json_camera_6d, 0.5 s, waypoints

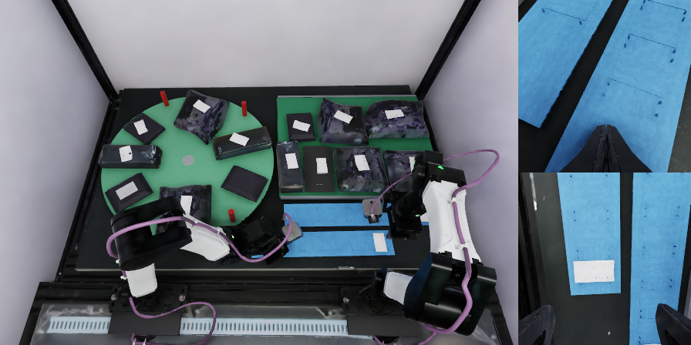R 338 132 891, -15 48 87, 1 -88 48, 67. L 84 198 982, 69 9 72, 39 80 -46, 0. Camera 965, -2 -51 -86
{"right": {"position": [0.338, 0.132, 0.891], "rotation": [-0.989, -0.075, -0.124, 0.006, -0.877, 0.481], "gripper": 0.067}, "left": {"position": [0.084, 0.198, 0.982], "rotation": [0.616, -0.597, -0.513, 0.386, 0.797, -0.464], "gripper": 0.000}}

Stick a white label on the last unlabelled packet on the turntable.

{"right": {"position": [0.346, 0.170, 0.939], "rotation": [-0.993, -0.040, -0.112, -0.024, -0.857, 0.515], "gripper": 0.066}, "left": {"position": [0.077, 0.205, 0.988], "rotation": [0.647, -0.592, -0.480, 0.386, 0.797, -0.464], "gripper": 0.000}}
